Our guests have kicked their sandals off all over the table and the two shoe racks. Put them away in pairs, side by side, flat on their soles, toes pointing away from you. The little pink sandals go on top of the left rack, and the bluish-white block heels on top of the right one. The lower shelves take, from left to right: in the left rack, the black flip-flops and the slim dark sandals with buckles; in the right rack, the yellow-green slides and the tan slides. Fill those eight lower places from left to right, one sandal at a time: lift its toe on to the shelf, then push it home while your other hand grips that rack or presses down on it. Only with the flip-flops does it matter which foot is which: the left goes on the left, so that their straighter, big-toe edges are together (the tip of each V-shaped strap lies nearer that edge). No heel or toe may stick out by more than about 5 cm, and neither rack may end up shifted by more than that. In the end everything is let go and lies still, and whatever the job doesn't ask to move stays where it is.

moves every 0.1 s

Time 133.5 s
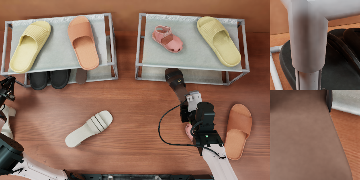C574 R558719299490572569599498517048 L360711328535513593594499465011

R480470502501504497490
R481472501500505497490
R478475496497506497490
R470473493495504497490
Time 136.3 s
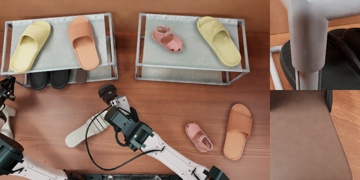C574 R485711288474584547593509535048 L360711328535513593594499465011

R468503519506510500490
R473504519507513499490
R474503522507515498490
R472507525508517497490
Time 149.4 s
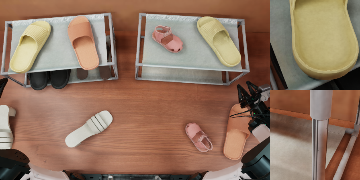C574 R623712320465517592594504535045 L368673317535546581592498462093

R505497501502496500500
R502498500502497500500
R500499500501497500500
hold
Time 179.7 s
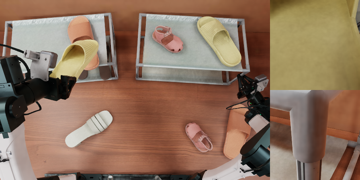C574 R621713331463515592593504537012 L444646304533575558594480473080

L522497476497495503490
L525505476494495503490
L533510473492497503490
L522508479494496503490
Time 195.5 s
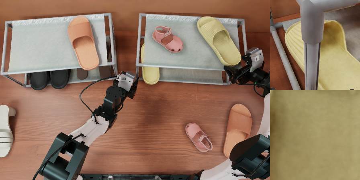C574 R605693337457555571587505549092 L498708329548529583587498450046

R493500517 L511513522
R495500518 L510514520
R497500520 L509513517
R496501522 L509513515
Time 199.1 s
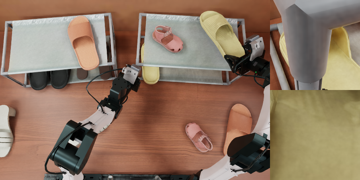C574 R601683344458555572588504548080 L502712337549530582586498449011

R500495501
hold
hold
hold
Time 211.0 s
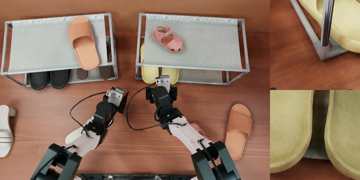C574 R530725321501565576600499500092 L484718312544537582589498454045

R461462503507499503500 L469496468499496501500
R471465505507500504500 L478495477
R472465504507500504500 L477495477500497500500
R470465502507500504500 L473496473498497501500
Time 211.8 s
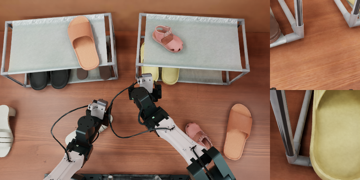C574 R510713321494560580600500507092 L466715298534542584593497463045

R461463499508498504500 L469493469500497501500
R471472500506499503500 L480491479
R473475499505499503500 L482488482504499500500
R470477498504499502500 L478490479503498500500
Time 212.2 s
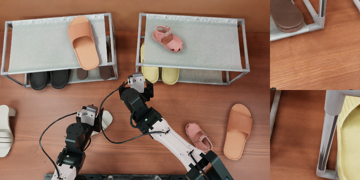C574 R501704320490555583599501511092 L456712292529542586595497469045

R461473497505498503500 L471485476505496500500
R470481499504499502500 L482487484505498500500
R465480498504498502500 L480481481509496500500
R456475497505498502500 L472475475511492500500
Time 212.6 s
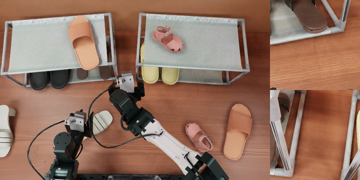C574 R489697319486552584599502516092 L446705286521536591598497478045

R452472495506497503500 L472470476515491500500
R459474495505497503500 L479472481515493500500
R469480497504499502500 L485484483511494499500
R470482498504499501500 L485487484510494499500
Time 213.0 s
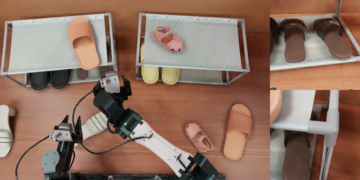C574 R476689317480547586598503521092 L437694279509519598600500491045

R468483497504498501500 L484485484511493499500
R467483496504498501500 L484486485511493498500
R470483496504498501500 L492494490507497498500
R474485497504498501500 L499503496
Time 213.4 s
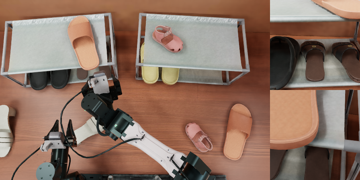C574 R467684316476543587597504524092 L431687275500507600600500500045

R478488497503499500500 L504509499499502498500
R485493499 L504509500
R486495499502499499500 L503508500
R487495499 L502507500
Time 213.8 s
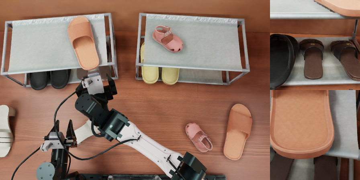C574 R463681316475542587597504525092 L431688275501508600600498499045

R486495498502499499500 L503505500
R486495498 L503503500
R486496498502499500500
R487496498
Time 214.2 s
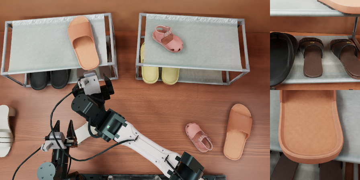C574 R460679316474541588596504526092 L432689275501508600600498499045

R487496498502499500500
R489497499
R492498499
R493499500
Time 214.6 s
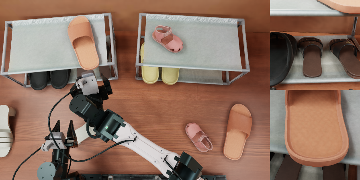C574 R459679315474540588596505527092 L432689275501508600600498499045

R494499500
R494500500
R494500499
R495501499
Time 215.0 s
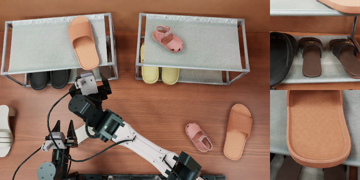C574 R458679315474540588596504527092 L432689275501508600600498499045

R497500499
hold
hold
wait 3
R498507513
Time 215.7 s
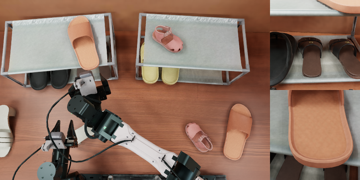C574 R457678316474539588596504527092 L432689275502508600600498499045

R497514526
R497521532
R500520528
R501517524
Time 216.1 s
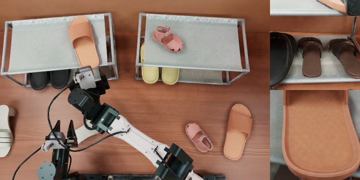C574 R455685323475540588596503526092 L432689275502508600600498499045

R499511518
R499511516
R501510513
R502511512
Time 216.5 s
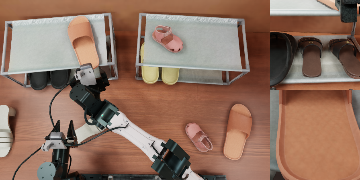C574 R454688327474539588596503527092 L432689275502508600600498499045

R501509510
R501508509
R502509509499500500500
R502509509
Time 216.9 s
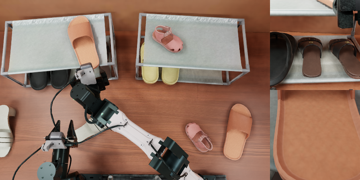C574 R454691328474539588596503527092 L432689275502508600600498499045

R502509509
R503506508
R504504507
R504502507
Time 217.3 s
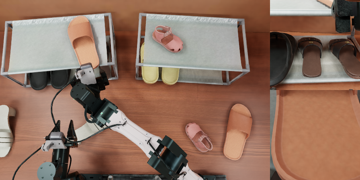C574 R454692329474539588596503527092 L432689275502508600600498499045

R504502506
R504502506
R504502506
R503502505
R501502502
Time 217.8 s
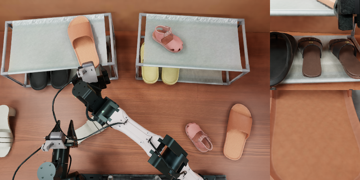C574 R455693330475540588596503526092 L432689275502508600600498499045

hold
hold
hold
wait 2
R499501504
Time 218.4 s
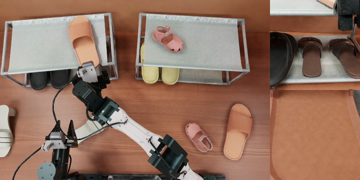C574 R455693330474540588596503527092 L432689275502508600600498499045

R499501509
R499501513
R500500515
R500499515
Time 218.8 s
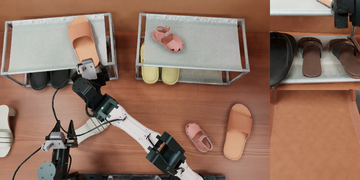C574 R454693334474539588596504527092 L432689275502508600600498499045

R499500514
R499501514
R499501513
R499501512
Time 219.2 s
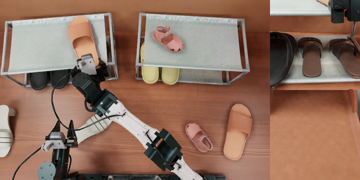C574 R453693339474539588596504527092 L432689275502508600600498499045

R499501510
R500501506
R501501503
R501501501
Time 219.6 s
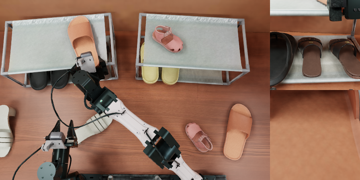C574 R452693340474539588596504527092 L432689275502508600600498499045

R501501501
R503501498500500499467
R504500494500500499467
R504500493500500499481
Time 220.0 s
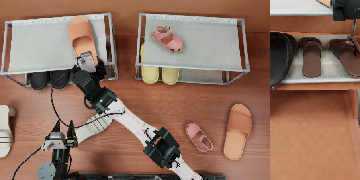C574 R452693341473539588596504527079 L432689275502508600600498499045

R504501494500500499482
R504496494499500499482
R505491493
R504483493
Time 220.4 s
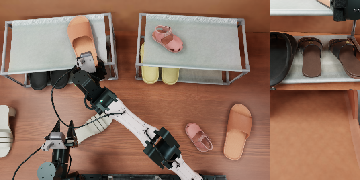C574 R452693340473539588596503528079 L432689275502508600600498499045

R504476494
R503466495
R502459495
R501463497503500503490
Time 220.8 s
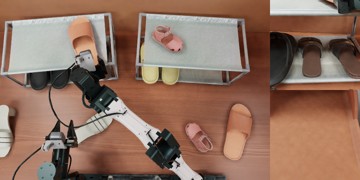C574 R454689339475543587596501528079 L432689275502508600600498499045

R500469498504501505490
R500478498503501504490
R500479498503501503490
R501479498503501503490
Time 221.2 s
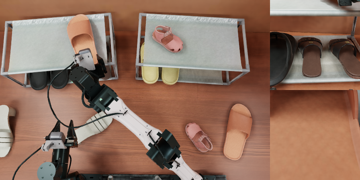C574 R453687339474542587596501528079 L432689275502508600600498499045

R501480498503501503490
R502483499503501503490
R502484499503501503490
R503485499502501503490
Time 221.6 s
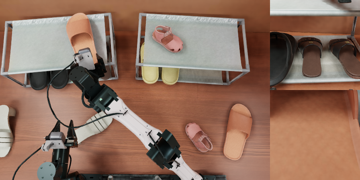C574 R453686340474541587596502528079 L432689275502508600600498499045

R503487499
R503488499
R503488499
R503489499
R502492499
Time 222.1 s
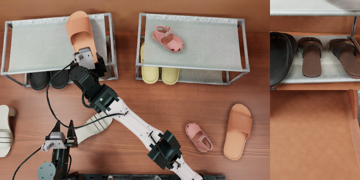C574 R454683340474540588596503527079 L432689275502508600600498499045

R501497499
R500503500
R499505500
R499505500
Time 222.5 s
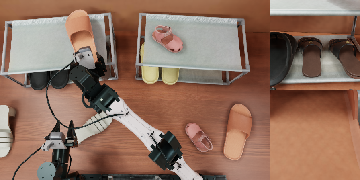C574 R454682339474539588596504527079 L432689275502508600600498499045

R499505500
R499504500
R499504500
R499504500
R499504501
R499504501
R504501496
R508499491498499499490
R519496482496498498490
R526488474495497499490
R528482470494496500490
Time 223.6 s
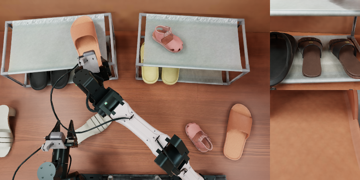C574 R460681333474544586596502528079 L432689275502508600600498499045

R528480469494496501490
R528486469493496501490
R529493469492496500490
R520501479494497499490
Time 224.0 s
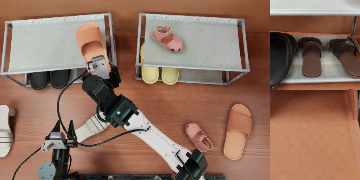C574 R469673323471549583595504530079 L432689275502508600600498499045

R521500479494497500490
R524501476493497499490
R530499471491496499490
R521496480494497500490
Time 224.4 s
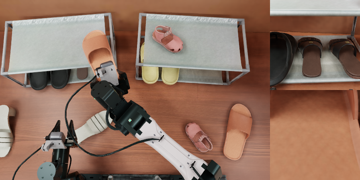C574 R477671315470554579595505532079 L432689275502508600600498499045

R520495479495497501490 L510503511498504500500
R522500476493496500490 L519506522496508500500
R527504471491496499490 L524514530493509500500
R520501479493497500490 L513515523492504500500
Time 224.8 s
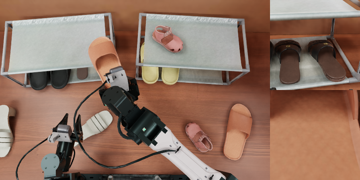C574 R485667307468558575594507534079 L440690281514510598599498486045

R520500478494496501490 L513514522494502500500
R522504475493495501490 L517509525496503501500
R527505471491495500490 L523512529495505501500
R519504478493496500490 L514510521495502501500
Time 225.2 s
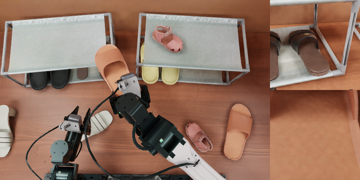C574 R493663299465561571593510536079 L448697289522517596597497478045

R519504478493496501490 L516502522498502501500
R522510475491495500490 L521495525502503500500
R527512471490495499490 L527497530501504500500
R518509479493495501490 L518501523
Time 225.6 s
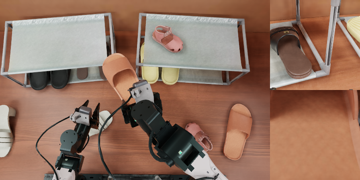C574 R502661291463565566591513538079 L457700296529520594596497471045

R519509479492496500490 L519500523500501500500
R523515477490496498490 L523496526503502500500
R528517475489496498490 L529500530501504500500
R519513481492496499490 L520501523
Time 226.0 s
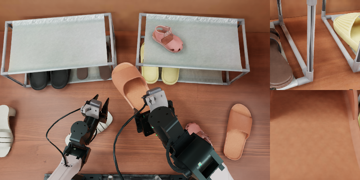C574 R511661284462569562591517537079 L466702302535521592594497465045

R521515484492496498490 L521500524502502500500
R525520485490497496490 L525499527503502499500
R532524483488498495490 L531504530502504499500
R521519488491497496490 L522503523
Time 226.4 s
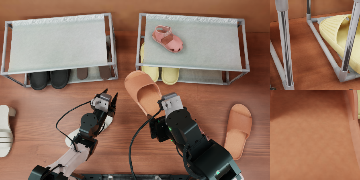C574 R522662278466575557593518533079 L475705309540519590592498460045

R521519492492498496490 L522503523502502499500
R526524495490499495490 L526503527503503499500
R534527495488501494490 L532506531503504499500
R523522496491499495490 L523504523502502499500
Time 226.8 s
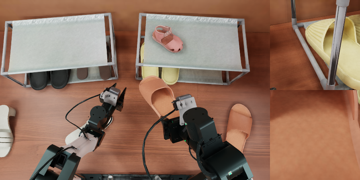C574 R534666277472580553595516526079 L484708316545518588589498455045

R520524499493499496490 L523504524503503499500
R524529501493501496490 L525503528504503499500
R531533503492504495490 L530507533503504499500
R521526502493501496490 L523505523502503500500
